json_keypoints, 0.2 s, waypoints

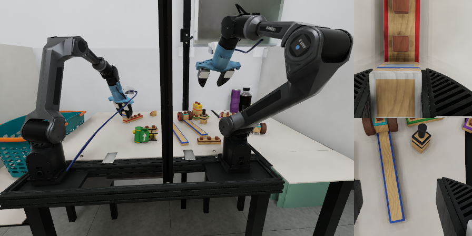R 213 -257 237, 67 6 -74, 8 -100 0, 58. L 433 143 42, 24 -19 -95, -60 -80 1, 31. Camera -494 -54 318, 95 -8 -31, -9 -100 0
{"right": {"points": [133.1, -264.5, 325.8, 209.9, -218.6, 236.8, 216.4, -296.4, 236.5]}, "left": {"points": [404.3, 166.3, 156.4, 417.9, 123.1, 42.4, 448.6, 163.7, 42.1]}}

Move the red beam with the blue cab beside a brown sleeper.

{"right": {"points": [133.0, -264.7, 325.5, 209.8, -218.0, 236.6, 216.4, -297.3, 236.3]}, "left": {"points": [400.1, 154.1, 169.9, 424.1, 124.7, 55.6, 435.1, 141.4, 55.4]}}
